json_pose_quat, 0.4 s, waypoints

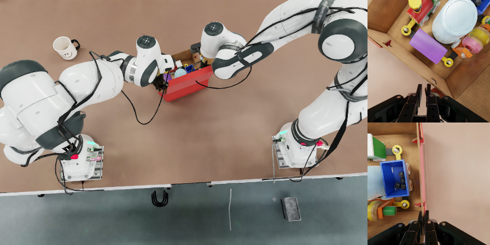R 326 -119 81, -1 0 -100, 31 -95 0, 6. L 272 126 90, -2 -1 -100, -55 -84 2, 12. Camera -255 16 1139, 31 0 -95, -6 -100 -1
{"right": {"position": [0.326, -0.119, 0.081], "rotation": [0.000, 0.988, 0.155, -0.004], "gripper": 0.006}, "left": {"position": [0.272, 0.126, 0.090], "rotation": [0.008, 0.958, -0.287, -0.009], "gripper": 0.012}}

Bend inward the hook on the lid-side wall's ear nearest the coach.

{"right": {"position": [0.324, -0.118, 0.080], "rotation": [-0.003, 0.988, 0.153, -0.005], "gripper": 0.000}, "left": {"position": [0.268, 0.125, 0.125], "rotation": [0.012, 0.958, -0.285, -0.015], "gripper": 0.011}}
